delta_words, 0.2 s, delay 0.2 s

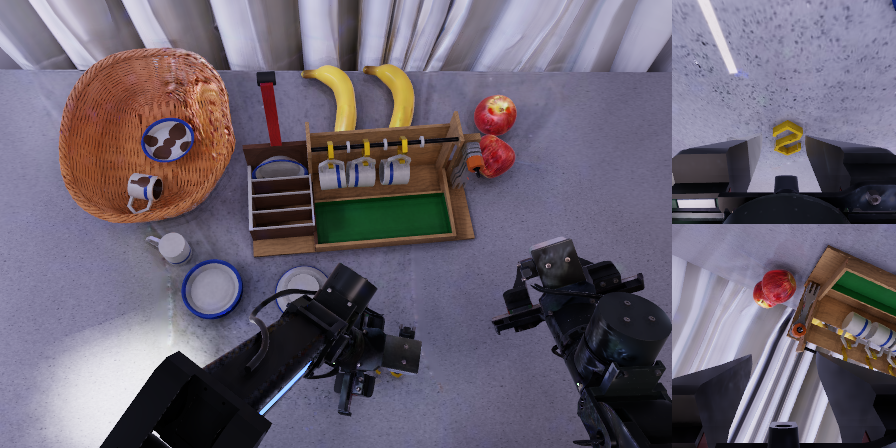R 280 607 210, 0 51 86, -91 36 -21, 53. L 73 782 106, 49 86 -11, 19 1 98, 43. Camera 804, 1 92 40, 100 -1 0

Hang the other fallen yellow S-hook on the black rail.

R right 0 close 1 L right 4 down 5 away 3 tipaway 1 ccw 1 open 1
